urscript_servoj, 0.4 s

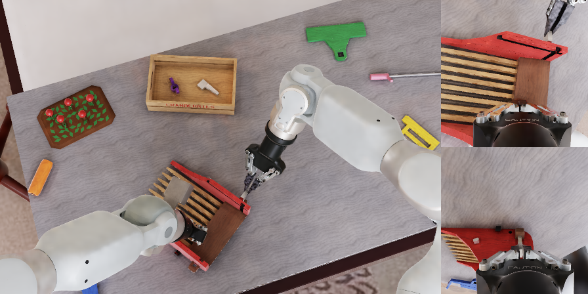R joints 38 59 -100 62 -126 -31 75, 481 -129 159, -38 46 -80, -76 -65 -1, 7. L joints -59 -73 112 -102 -139 26 -6, 423 -12 121, 3 -35 -94, -66 -71 24, 0. Camera 164 15 1458, 32 -8 -95, -25 -97 0
servoj([0.6698, 1.0290, -1.7489, 1.0871, -2.1980, -0.5355, 1.3132]) # right
rq_move(236) # right
servoj([-1.0308, -1.2741, 1.9585, -1.7794, -2.4206, 0.4501, -0.1094]) # left
rq_move(255) # left

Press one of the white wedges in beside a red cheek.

servoj([0.6760, 1.0310, -1.7561, 1.1021, -2.2134, -0.5224, 1.2970]) # right
rq_move(255) # right
servoj([-1.0204, -1.2789, 1.9622, -1.7786, -2.4219, 0.4482, -0.1125]) # left
